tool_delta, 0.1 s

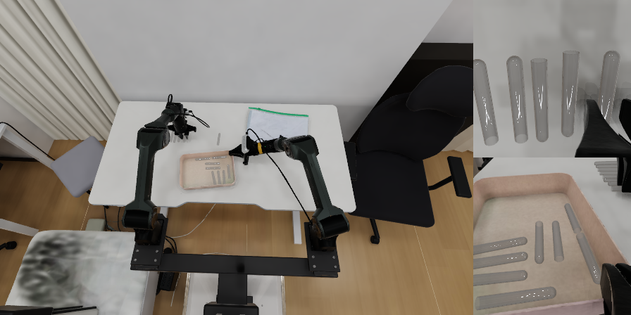R -35 1052 580, -94 35 2, 3 1 100, 4. L -283 1086 698, 0 100 -1, 100 0 -6, 20. Camera 1106, -1 88 47, 100 1 0

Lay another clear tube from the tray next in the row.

R492498501500497501499 L477518459500501495499
